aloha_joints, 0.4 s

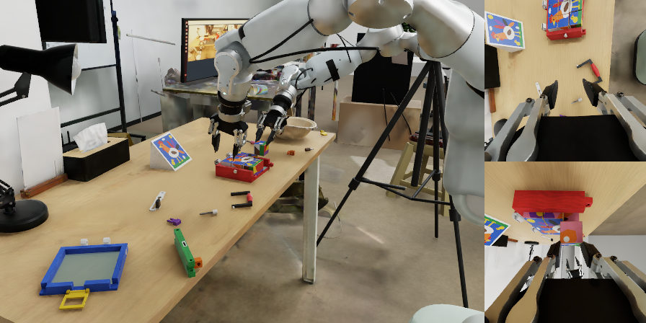R joints 33 51 -91 62 -104 -10 58, 601 -72 95, 5 83 -55, -100 5 -3, 38. L joints -63 -45 108 -86 -54 16 46, 592 209 142, 29 -32 -90, -96 -8 -27, 46. Camera 121 1120 484, 40 -86 -33, -91 -42 0
[-1.099, -0.787, 1.883, -1.501, -0.938, 0.287, 0.803, 0.47, 0.567, 0.898, -1.595, 1.084, -1.817, -0.167, 1.005, 0.38]

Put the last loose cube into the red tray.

[-1.099, -0.787, 1.883, -1.501, -0.938, 0.287, 0.803, 0.48, 0.529, 0.906, -1.574, 1.068, -1.779, -0.186, 1.010, 0.28]
